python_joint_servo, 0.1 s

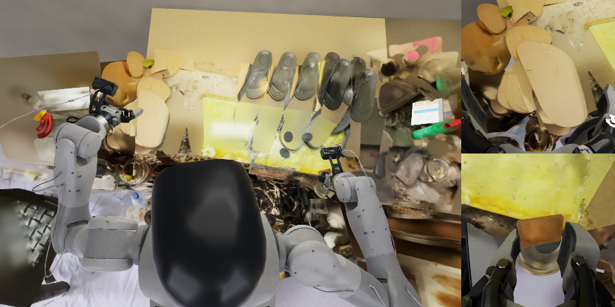R joints 28 31 -42 -128 -24 6 63, 297 -415 40, 42 6 -91, 15 -99 0, 43. L joints 91 -50 -109 -126 36 -4 -74, 455 337 259, 79 -22 -57, -29 -96 -4, 126. Camera 20 -45 1132, 30 1 -95, 5 -100 0
right.servo_j([0.492, 0.534, -0.734, -2.235, -0.417, 0.112, 1.102])
right.gripper.move(0.043)
left.servo_j([1.583, -0.876, -1.910, -2.205, 0.620, -0.078, -1.287])
left.gripper.move(0.126)

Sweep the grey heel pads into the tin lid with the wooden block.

right.servo_j([0.511, 0.415, -0.782, -2.223, -0.389, 0.006, 1.072])
right.gripper.move(0.028)
